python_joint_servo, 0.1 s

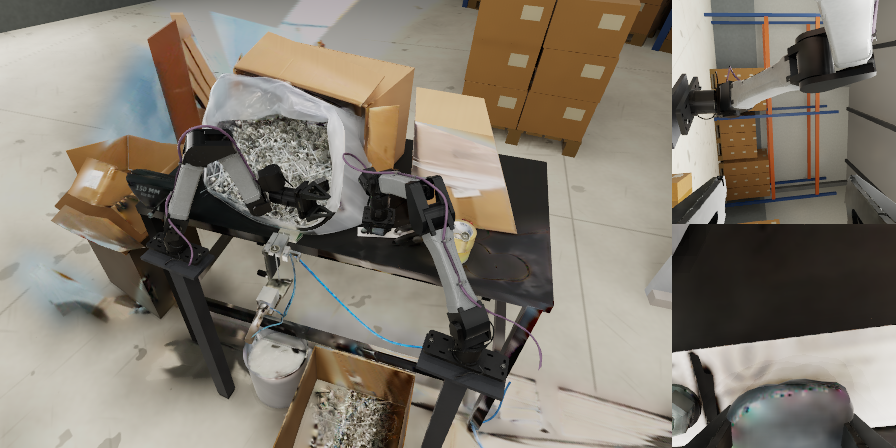R joints 47 142 116 -56 6 32, 358 -89 16, 17 3 -99, 25 -97 1, 38. L joints -51 116 44 85 43 -100, 200 21 211, -8 -99 15, 3 15 99, 53. Camera -636 -385 977, 68 31 -67, 41 -91 0
right.servo_j([0.818, 2.480, 2.017, -0.969, 0.101, 0.563])
right.gripper.move(0.038)
left.servo_j([-0.891, 2.027, 0.760, 1.480, 0.750, -1.739])
left.gripper.move(0.053)

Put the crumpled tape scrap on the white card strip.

right.gripper.move(0.055)
left.gripper.move(0.054)
